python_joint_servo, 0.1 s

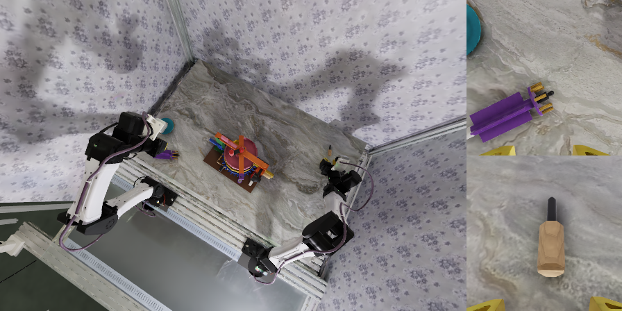R joints -17 133 84 12 -28 -19, 580 -392 26, 81 26 -53, 29 -96 -2, 40. L joints 5 62 79 -84 2 5, 205 320 251, 38 1 -92, 3 -100 0, 26. Camera 168 -44 942, 20 11 -97, 50 -87 0
right.servo_j([-0.294, 2.316, 1.459, 0.215, -0.497, -0.323])
right.gripper.move(0.040)
left.servo_j([0.079, 1.085, 1.374, -1.466, 0.034, 0.084])
left.gripper.move(0.026)

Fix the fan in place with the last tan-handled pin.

right.servo_j([-0.269, 2.365, 1.511, 0.272, -0.433, -0.275])
right.gripper.move(0.041)
left.gripper.move(0.025)
